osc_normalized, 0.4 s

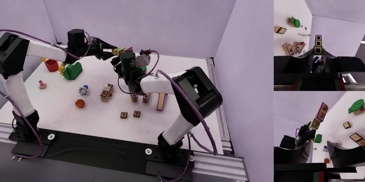R 323 -30 217, 92 34 -18, 3 -52 -85, 61. L 415 14 228, 63 -75 -19, 18 -9 98, 31. Camera -346 -219 727, 70 11 -71, 15 -99 0

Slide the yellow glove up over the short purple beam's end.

[0.087, -0.007, 0.005, 0.367, 0.125, -0.218, -0.31, 0.000, 0.000, 0.000, 0.000, 0.000, 0.000, 0.59]
